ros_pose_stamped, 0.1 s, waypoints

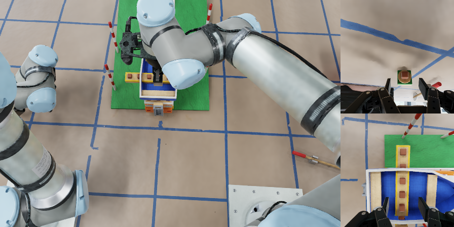R 427 4 209, 14 2 -99, 99 3 14, 59. L 359 550 36, -24 66 -71, -94 -35 0, 59. Camera -4 -44 900, 39 1 -92, 5 -100 1
right_pose: {position: {x: 0.4274, y: 0.0040, z: 0.2086}, orientation: {x: 0.696, y: 0.715, z: 0.057, w: 0.045}}
right_gripper: {position: 0.0592}
left_pose: {position: {x: 0.3586, y: 0.5502, z: 0.0359}, orientation: {x: -0.758, y: 0.528, z: 0.313, w: 0.219}}
left_gripper: {position: 0.0591}

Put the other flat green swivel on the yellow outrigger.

right_pose: {position: {x: 0.4276, y: 0.0043, z: 0.2091}, orientation: {x: 0.697, y: 0.713, z: 0.054, w: 0.045}}
right_gripper: {position: 0.0596}
left_pose: {position: {x: 0.3571, y: 0.5535, z: 0.0329}, orientation: {x: -0.762, y: 0.526, z: 0.311, w: 0.215}}
left_gripper: {position: 0.0593}
